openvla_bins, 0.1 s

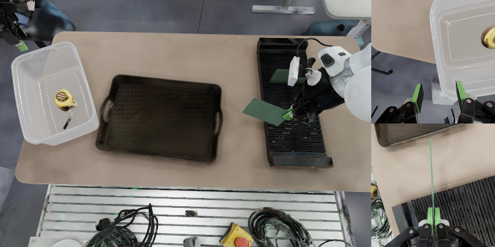R 295 -25 678, -35 37 86, 29 -83 48, 2. L -519 -261 757, 5 49 87, 37 80 -47, 56. Camera 759, 0 -37 -93

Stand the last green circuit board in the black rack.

139 126 129 133 129 119 1 128 128 128 128 128 128 173
